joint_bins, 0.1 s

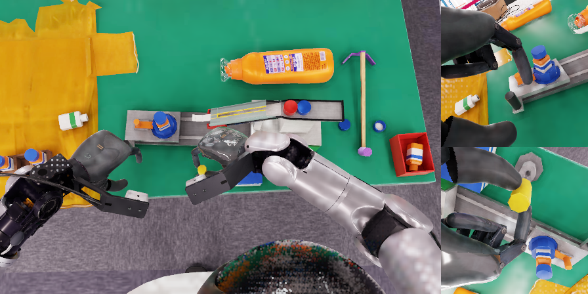R joints -37 -6 60 -79 25 34 8, 309 47 113, -31 40 -86, 74 67 5, 16, tips 27 129 103, 34 122 150, 23 95 76, -2 102 77, -25 106 74. L joints -11 42 -29 -114 -39 -37 -2, 308 205 139, -4 -23 -97, -85 52 -9, 45, tips 48 -119 121, 48 -137 149, 20 -97 66, 0 -104 68, -17 -108 66. Camera 145 9 985, 24 0 -97, -1 -100 0

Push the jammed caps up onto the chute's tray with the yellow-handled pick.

131 127 128 125 129 125 130 29 128 128 128 128 128 128 128 128 128 128 128 128 128 128 128 128 128 128 128 128 128 128 128 128 128 128 128 128 128 128 128 128 128 128 128 128 128 128
